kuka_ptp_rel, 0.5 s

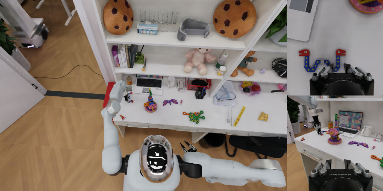R joints -45 -19 -84 133 24 47 31, 195 -259 186, 80 46 -39, 49 -87 0, 35. L joints -14 -77 112 -24 -63 7 62, 661 211 14, 2 -17 -99, -99 -14 1, 29. Camera -86 42 1442, 49 1 -87, 0 -100 -1

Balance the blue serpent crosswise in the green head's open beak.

R: GRIP(35.6)
L: PTP_REL {A1 0.86, A2 -0.59, A3 -0.01, A4 1.54, A5 -0.04, A6 -0.19, A7 0.37}
L: GRIP(0.0)
